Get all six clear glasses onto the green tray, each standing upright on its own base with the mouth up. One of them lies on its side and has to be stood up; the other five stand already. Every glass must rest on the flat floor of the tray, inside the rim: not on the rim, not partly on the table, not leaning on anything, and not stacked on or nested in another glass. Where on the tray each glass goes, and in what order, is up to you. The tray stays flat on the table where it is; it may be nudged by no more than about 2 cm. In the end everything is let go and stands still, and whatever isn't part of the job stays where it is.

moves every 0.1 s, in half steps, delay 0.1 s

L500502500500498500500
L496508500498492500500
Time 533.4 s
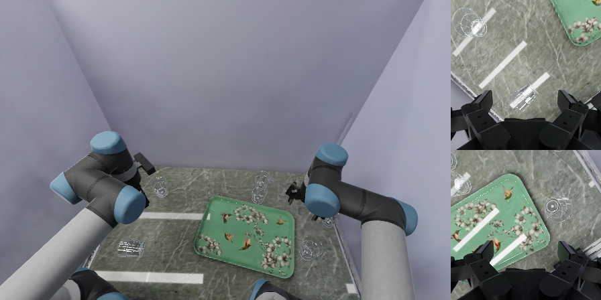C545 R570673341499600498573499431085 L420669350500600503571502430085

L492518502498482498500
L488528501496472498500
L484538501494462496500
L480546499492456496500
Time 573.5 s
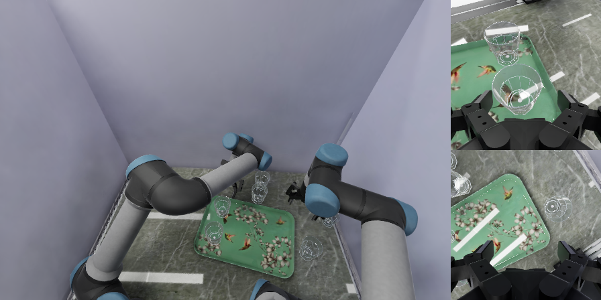C545 R570673341499600498573499431085 L496715386465570438414502551085

L376402508525498475500
L358398499529498473500
L343400484535498472500
L332406470537498474500
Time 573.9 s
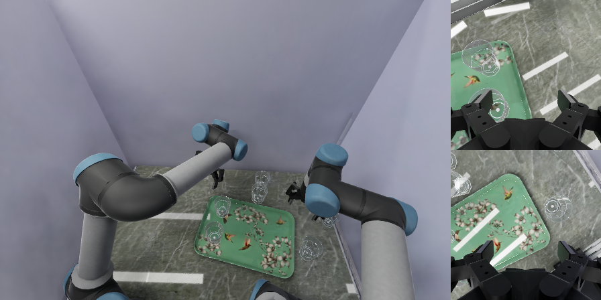C545 R570673341499600498573499431085 L473698387478583449414508551085

L329416455539498476500
L333430442539498478500
L340446432539498482500
L354460427539498486500
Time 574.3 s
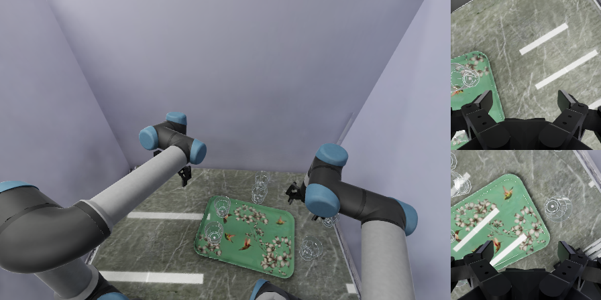C545 R570673341499600498573499431085 L442684378492595471415509552085

L372474428535498488500
L390486431534498490500
L413494440528498495500
L436498453522498497500
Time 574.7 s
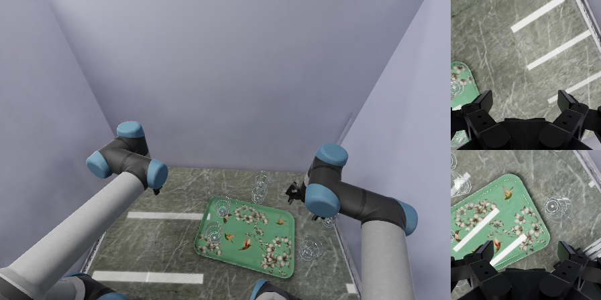C545 R570673341499600498573499431085 L420680366499600492415503552085

L463500472512498497500
L483500487
L496500496
hold
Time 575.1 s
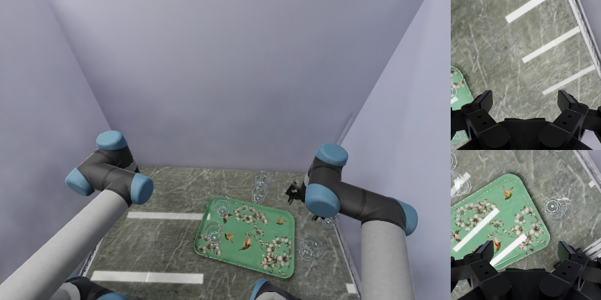C545 R570673341499600498573499431085 L413680361500600499414500551085

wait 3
R504504504
R515512513500504496500
R531526526499508490500
R548540540501512484500
R563554549501516480500
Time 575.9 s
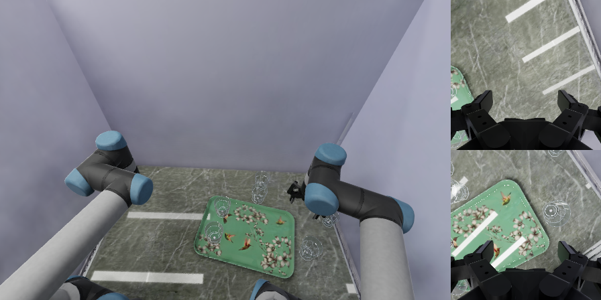C545 R574676344502600498570497429085 L413680361500600500414500551085

R573564556503520476500
R581574560503524472500
R583580562504526468500
R585586560506528466500
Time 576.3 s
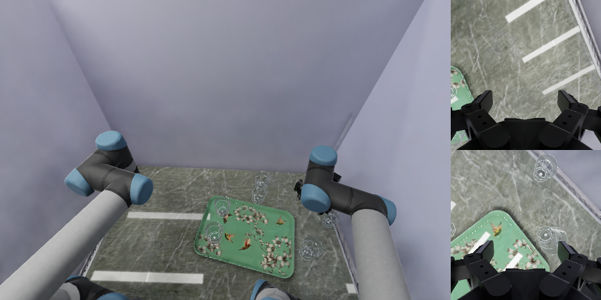C545 R588687355518598499559488420085 L413680361500600500414500551085

R585588556508530466500
R583590548512530465500
R576586540514532463500
R568582529516532463500
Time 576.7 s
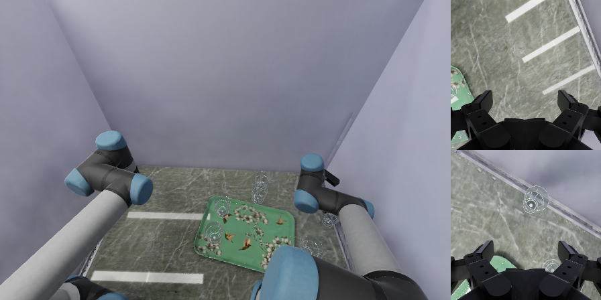C545 R603702365539592499540482410085 L413680361500600500414500551085

R561576519516532465500
R552570507518530467500
R544562500518528469500
R536552492519524471500
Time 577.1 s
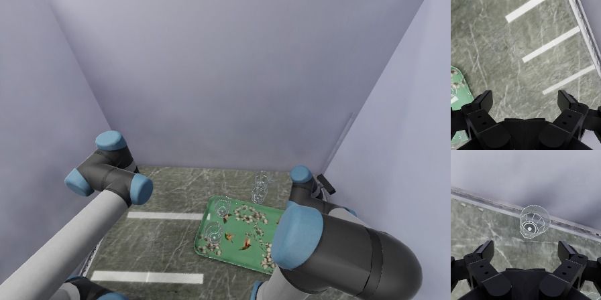C545 R614716368559581500517487402085 L413680361500600500414500551085

R529544488517522473500
R521536485517520477500
R515528485513516481500
R509520488509512488500
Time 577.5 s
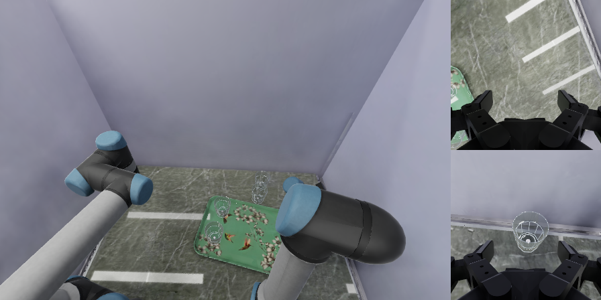C545 R620723366571570499502496400085 L413680361500600500414500551085

R506514492506506492500
R502508496
R500504496
hold
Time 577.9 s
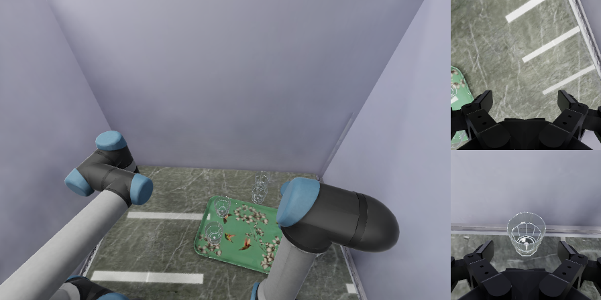C545 R621725365574567499498500400085 L413680361500600500414500551085

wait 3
R508510500
R516518501
R522526501
R514518499
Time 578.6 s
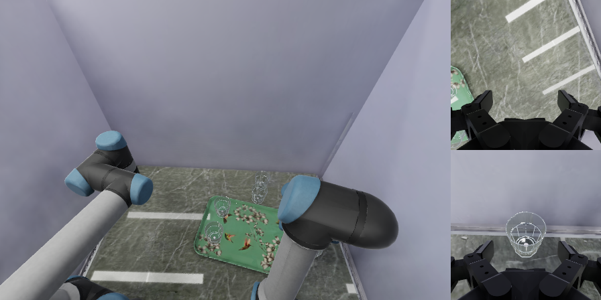C545 R623727365574567499498500400085 L413680361500600500414500551085

R516516499
R518518499
R526524499
R526524501
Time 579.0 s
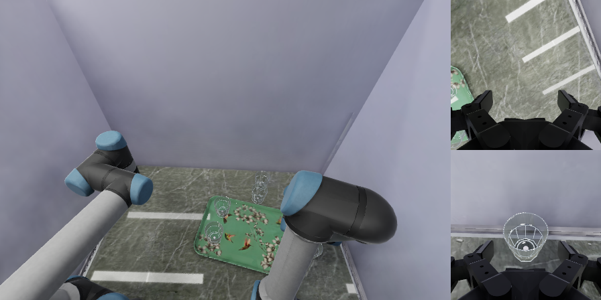C545 R626730365574567499498500400085 L413680361500600500414500551085

R526524501
R524524501
R524522501
R516514501
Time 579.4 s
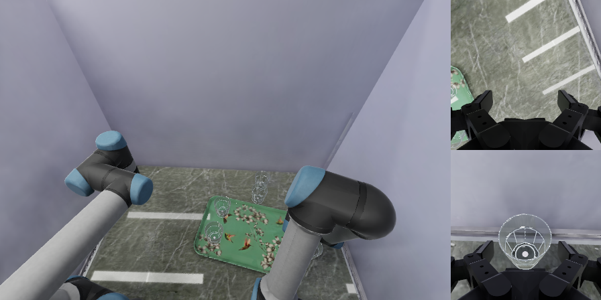C545 R630734365574567499498500400085 L413680361500600500414500551085

R512508501
R508506502
R508506502
R506504502
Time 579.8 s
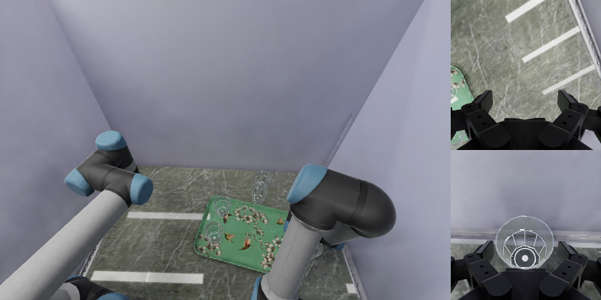C545 R632736365574567499498500400085 L413680361500600500414500551085

R502502502500500500460
R502500502500500500460
R500500502500500500460
R502498502500500500471
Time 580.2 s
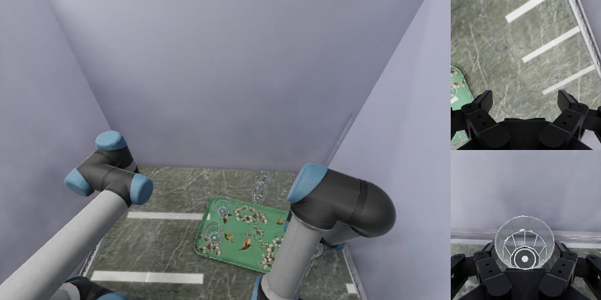C545 R632736365574567499498500400063 L413680361500600500414500551085

R500498502500500500483
R500498502500500500483
R500486502500500500483
R500472500
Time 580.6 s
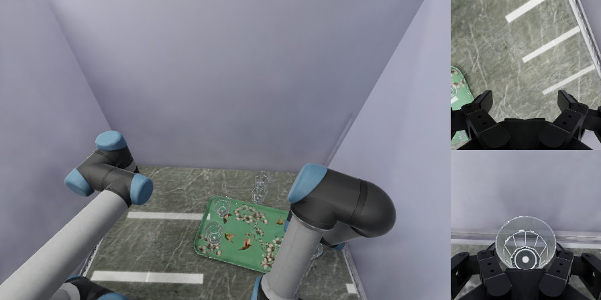C545 R632736365574567499498500400057 L413680361500600500414500551085

R500464500
R500464500
R500466500
R500464500
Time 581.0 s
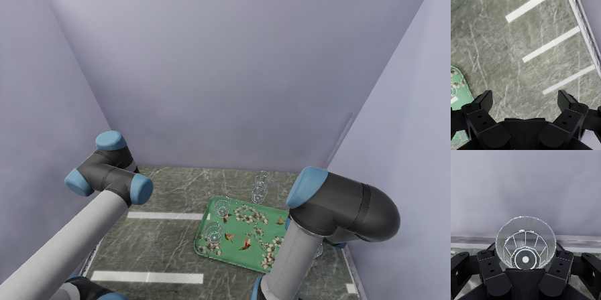C545 R632730365574567498498500400057 L413680361500600500414500551085

R500468502
R500480502
R500492502
hold
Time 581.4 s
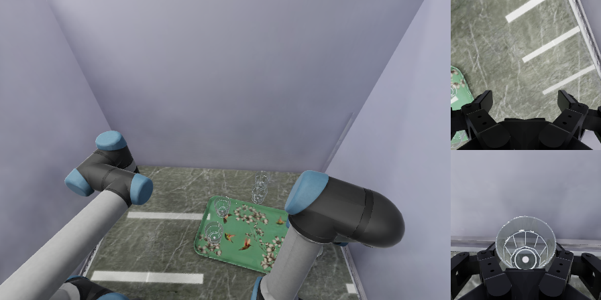C545 R632726365574567498498500400057 L413680361500600500414500551085

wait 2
R490498503
R465498512500492500490
R425498520500482500490
R383498526500472500490
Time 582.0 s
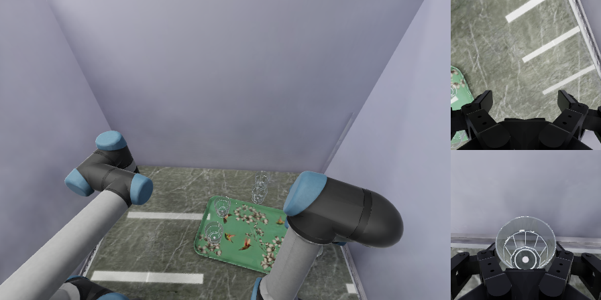C545 R629726366574567500501500400057 L413680361500600500414500551085

R345498526500466500490
R317498519500460500490
R298500504500454500490
R287500485500448500490
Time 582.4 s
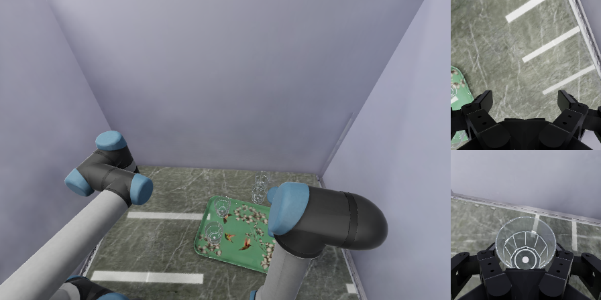C545 R600726370572567517523500403057 L413680361500600500414500551085

R284500465500446500490
R289500445500446500490
R300500426500446500490
R319500411500448500490
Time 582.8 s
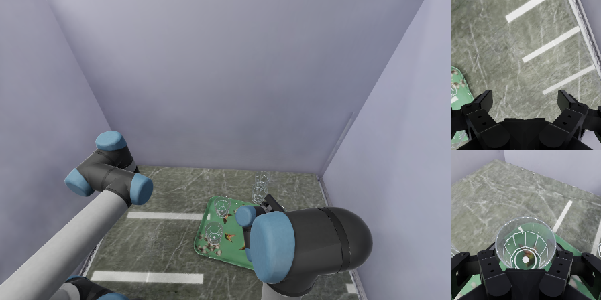C545 R562726364563567540554500416057 L413680361500600500414500551085

R341500404500450500490
R367500403500454500490
R391500407500460498490
R418500418502468498490
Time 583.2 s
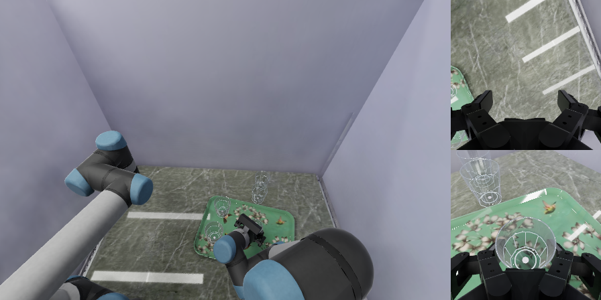C545 R533726347547567557577500436057 L413680361500600500414500551085

R443502437502476500490
R468502460500484500490
R487500481500492500490
R498500494
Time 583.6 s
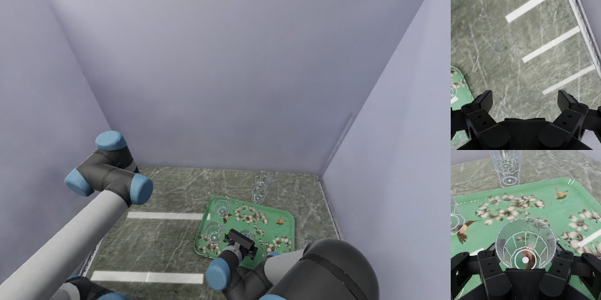C545 R523726337539566564586500448057 L413680361500600500414500551085

hold
hold
hold
hold
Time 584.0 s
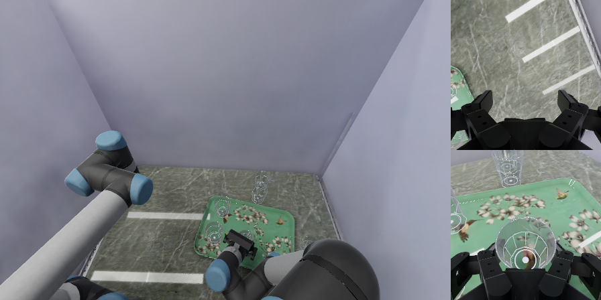C545 R523726337539566564586500449057 L413680361500600500414500551085

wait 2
R500514500
R500524500
R500534500
R500534500
R500534500
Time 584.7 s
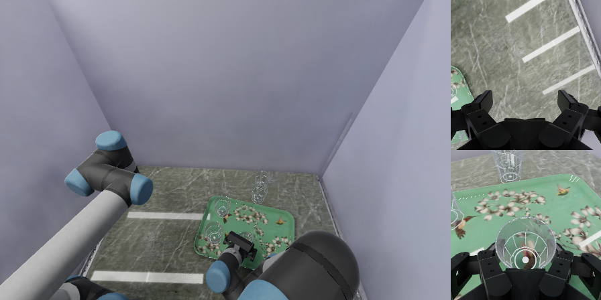C545 R523730337539566564586500449057 L413680361500600500414500551085

R500526500
R502518500
R502510500
R500506500
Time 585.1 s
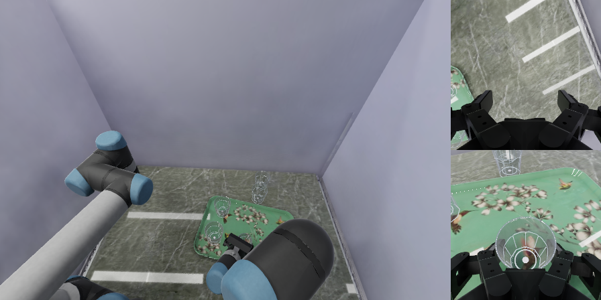C545 R523734337539566564586500449057 L413680361500600500414500551085

R500502500498502500528
R500500500498502500528
R500498500500500500528
R498496500500500500520
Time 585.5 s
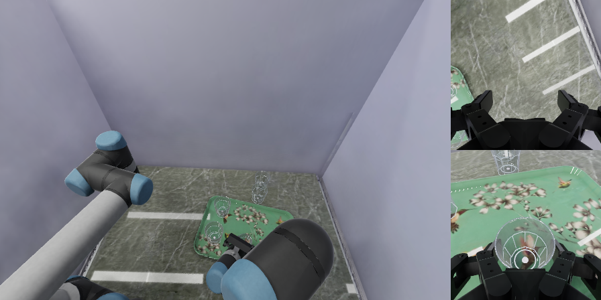C545 R523735336539567563586499448071 L413680361500600500414500551085

R494490492500500500508
R491482484
R487476481
R487476479
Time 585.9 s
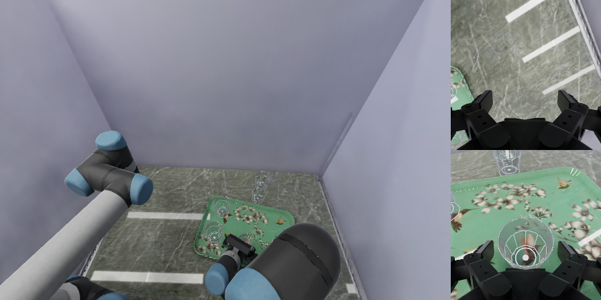C545 R522733335539567564586499448085 L413680361500600500414500551085

R487478481
R489474483
R491470486
R491468488
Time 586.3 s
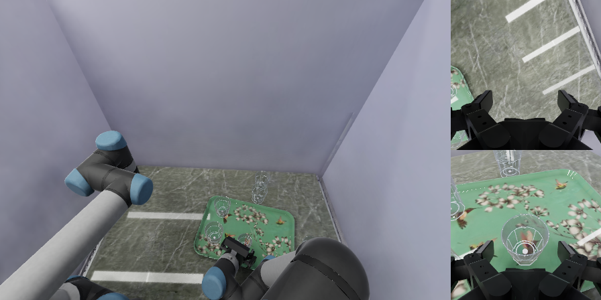C545 R520729331539567563586499448085 L413680361500600500414500551085

R491468488
R489468489
R491466488
R494478494
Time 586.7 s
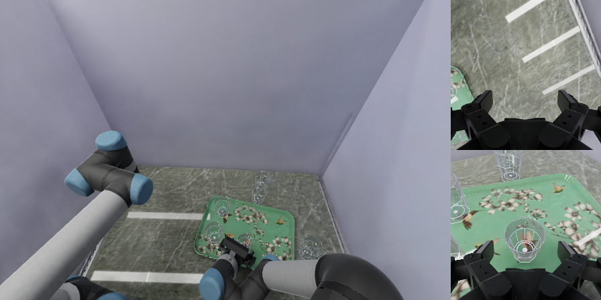C545 R519724329539567563586499448085 L413680361500600500414500551085

R498488498
hold
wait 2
R497496526500504502500
R499494596500512502500
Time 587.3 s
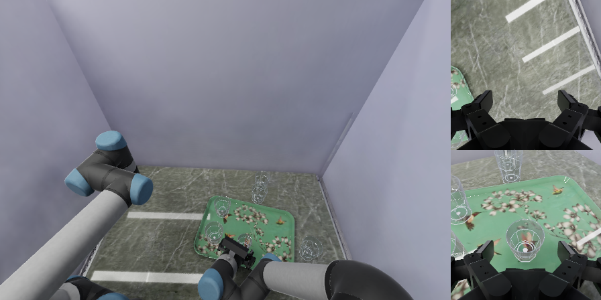C545 R519722329539567564586499448085 L413680361500600500414500551085

R513494688498524502500
R549498760498532500500
R592504782500534500500
R621510750502528500500
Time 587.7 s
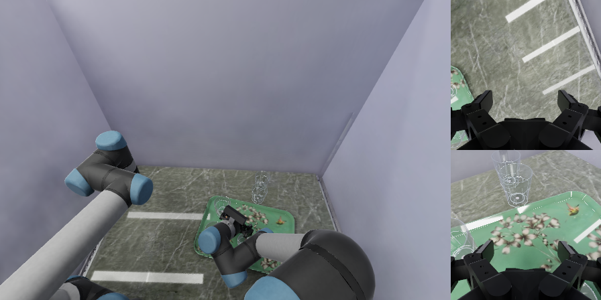C545 R523721363547567557577500436085 L413680361500600500414500551085

R603512667500520500500
R556508577500510500500
R515504519
hold
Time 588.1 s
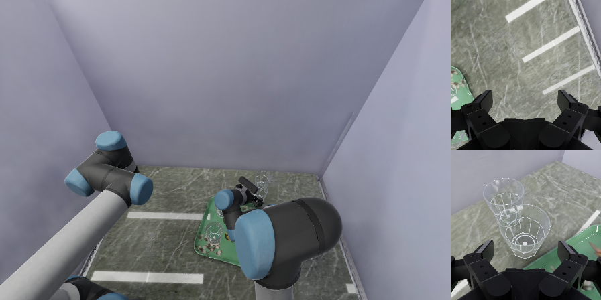C545 R538722391554567552569500428085 L413680361500600500414500551085

hold
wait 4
R506510506
R511518513
R515522519
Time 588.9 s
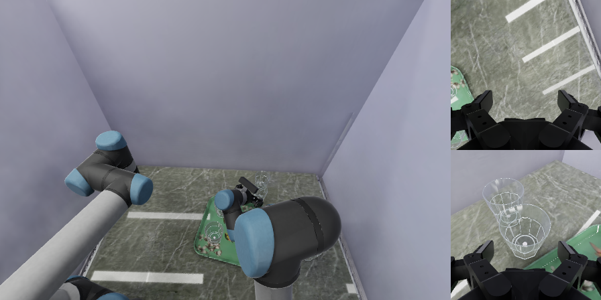C545 R539723391554567552569500428085 L413680361500600500414500551085

R511516515
R513516515
R515518515
R517520519
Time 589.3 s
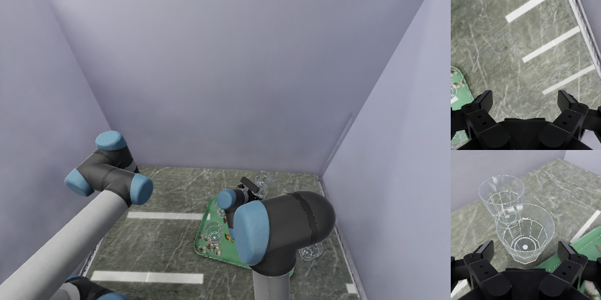C545 R541727394554567551569500428085 L413680361500600500414500551085

R517520519
R517520519
R519520519
R517518517
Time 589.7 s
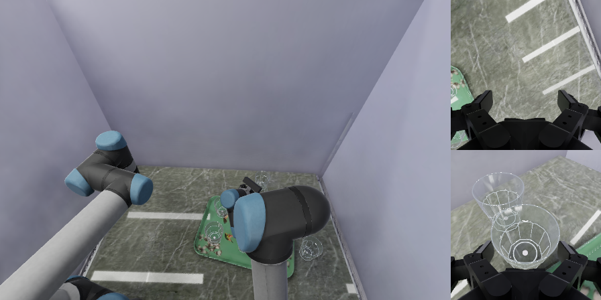C545 R544731397554567551569500428085 L413680361500600500414500551085

R511512513
R506508508
R504504508
R504502506
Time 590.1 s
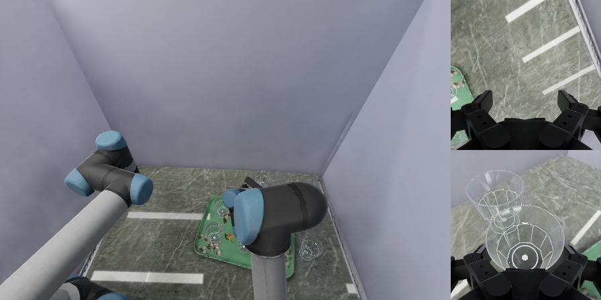C545 R546733399554567551569500428085 L413680361500600500414500551085

R502500504
R500498502500500500475
R500498502500500500475
R500498502500500500477
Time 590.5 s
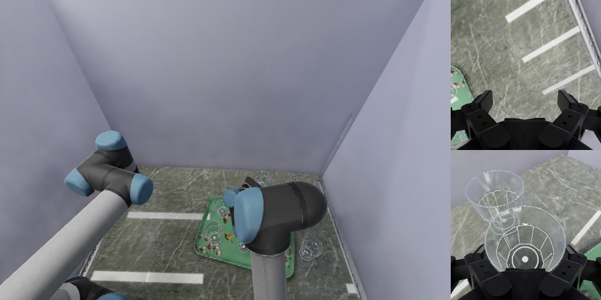C545 R547733399554567551569500428080 L413680361500600500414500551085

R500496500500500500484
R500484500500500500484
R500474500500500500484
R500464500
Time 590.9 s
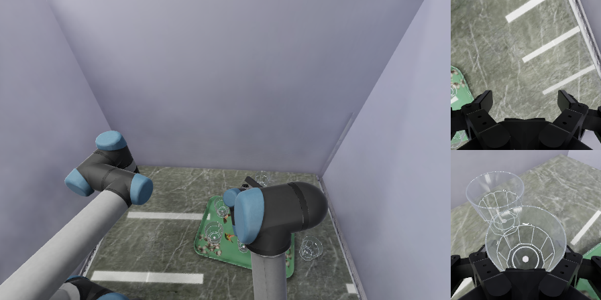C545 R547732399554567551569500428076 L413680361500600500414500551085

R500464500
R500462500
R500464502
R500466502
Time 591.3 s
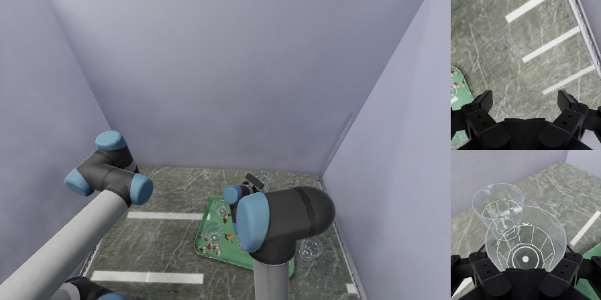C545 R547727399554567551569499428076 L413680361500600500414500551085

R500478502
R500488500
R498494502
R498496502
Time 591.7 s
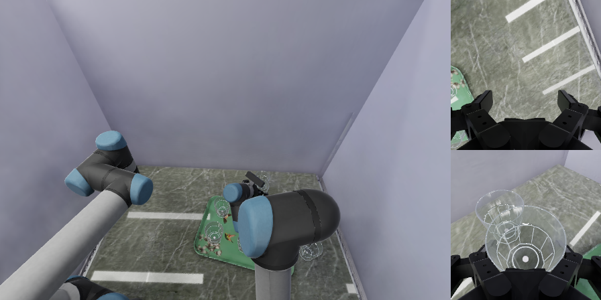C545 R547723399554567551569500428076 L413680361500600500414500551085

R500498500
R500498500
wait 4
R474500463
R428500381
R398502305
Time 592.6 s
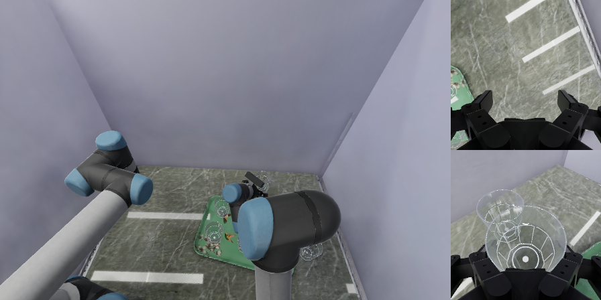C545 R544723396554567551569500428076 L413680361500600500414500551085

R417500316
R461500400
R491500472
hold
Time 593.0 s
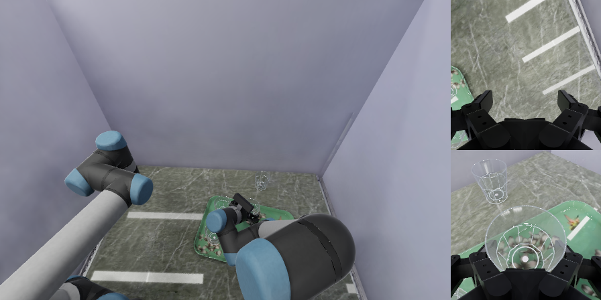C545 R532723370554567551569500428076 L413680361500600500414500551085

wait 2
R500514500
R500526500
R500534500
R500534498
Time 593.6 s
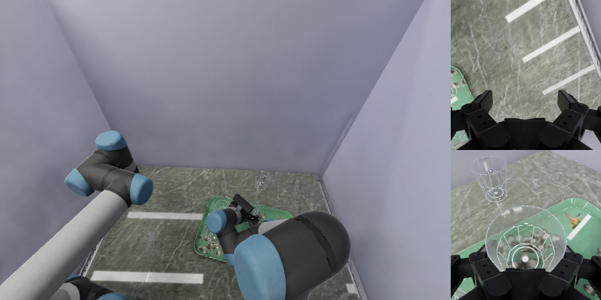C545 R532726370554567551569500428076 L413680361500600500414500551085

R502534498
R502528498
R500520498
R500512500
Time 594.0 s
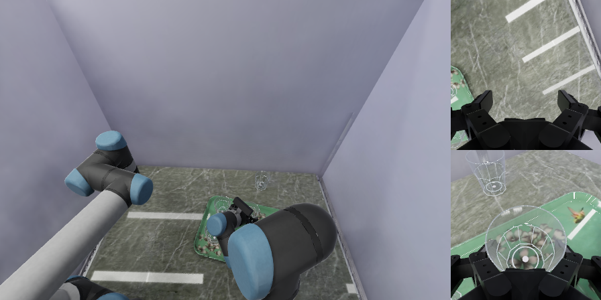C545 R532731370554567551569500428076 L413680361500600500414500551085

R500508500
R500504500498500498514
R500502500498500498509
R500500500500500500509
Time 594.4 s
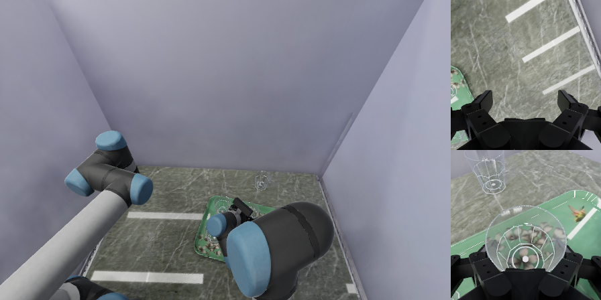C545 R532732369554567551569499428079 L413680361500600500414500551085

hold
R494490494
R487484487
R483476483
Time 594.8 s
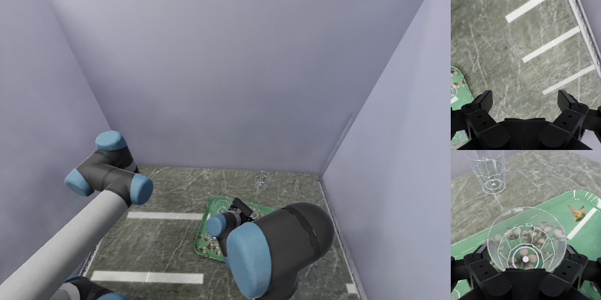C545 R531731369554567551569499428085 L413680361500600500414500551085

R481476483
R483476485
R485472489
R492468492
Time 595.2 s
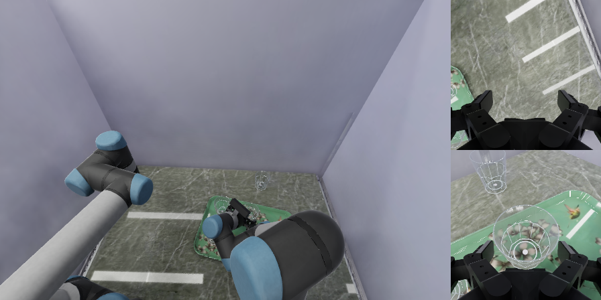C545 R528727366554567551569499428085 L413680361500600500414500551085

R494464496
R494464496
R492462496
R492462494
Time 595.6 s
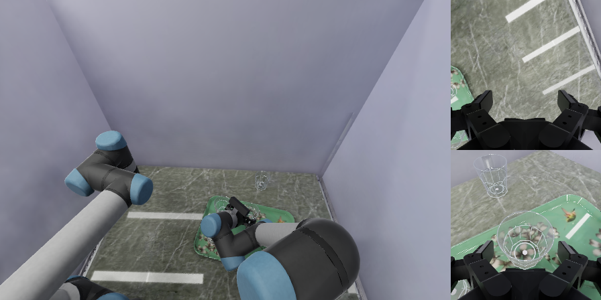C545 R527722365554567551569499428085 L413680361500600500414500551085

R492462496
R492464496
R492464496
R492464494
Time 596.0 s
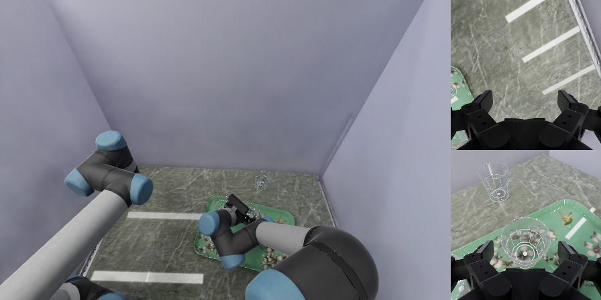C545 R526716364554567551569499428085 L413680361500600500414500551085

R494466496
R496478498
R498490500
R498496500
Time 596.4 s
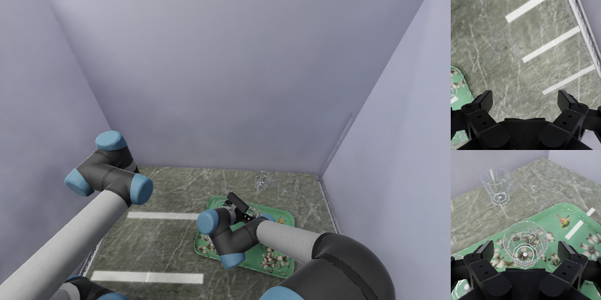C545 R525712363554567551569499428085 L413680361500600500414500551085

R498496500
hold
R498496502
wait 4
R504504530
R519516605498500502500
